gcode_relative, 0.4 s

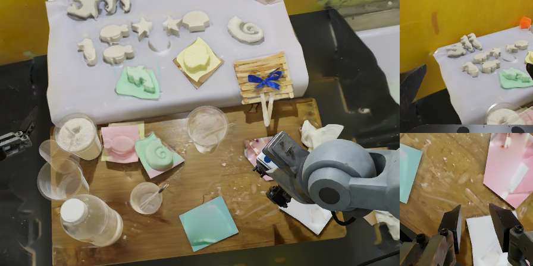R 316 -146 84, 16 12 -98, 76 -65 4, 32. L 424 342 274, 93 -23 -27, -25 -97 -2, 101. Camera 131 -4 910, 34 2 -94, 1 -100 -1

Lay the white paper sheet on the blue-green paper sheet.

T1 G91 G1 X-35.0 Y-56.1 Z-31.0 A0.6 B1.7 C5.3 S34.0
